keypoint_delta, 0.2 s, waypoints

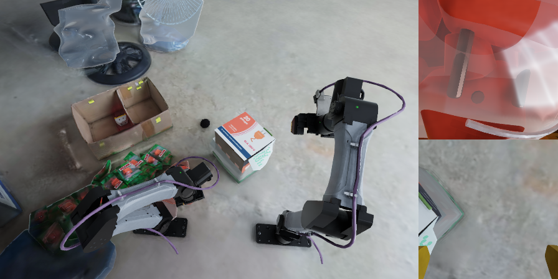R 345 590 437, 4 88 47, 100 1 -9, 93. L -72 857 297, 4 99 16, 95 -8 30, 54. Camera 894, 0 83 56, 100 0 0

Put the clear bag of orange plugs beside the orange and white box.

R500500500 L504512507468495516544493538
